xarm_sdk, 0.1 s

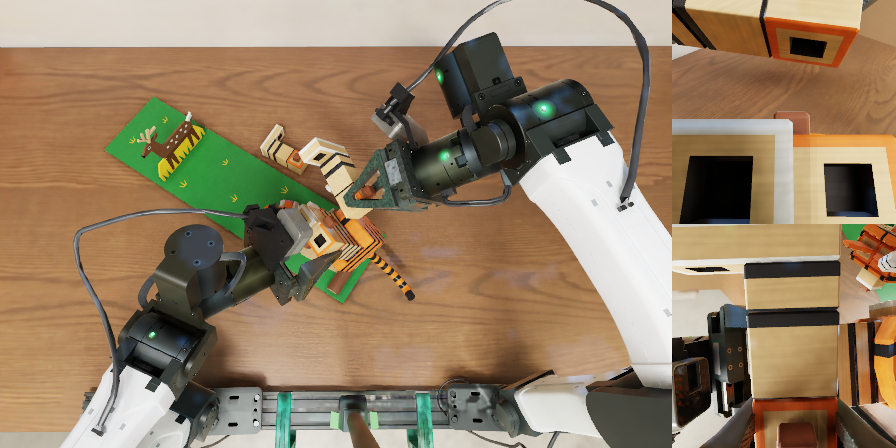R 262 -1 303, -11 79 -61, 23 -58 -78, 31. L 234 50 239, 50 -81 -30, -83 -55 10, 63. Camera 65 33 784, 33 -1 -95, -1 -100 0
right.set_servo_cartesian([262.0, -0.6, 303.4, -127.9, -6.8, 13.0])
right.set_gripper_position(288)
left.set_servo_cartesian([233.7, 50.3, 238.8, 161.8, -71.4, -38.9])
left.set_gripper_position(583)

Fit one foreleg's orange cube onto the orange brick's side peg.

right.set_servo_cartesian([258.3, -0.7, 304.6, -127.4, -6.3, 13.1])
right.set_gripper_position(0)
left.set_servo_cartesian([229.8, 46.9, 244.7, 160.2, -72.5, -39.1])
left.set_gripper_position(210)
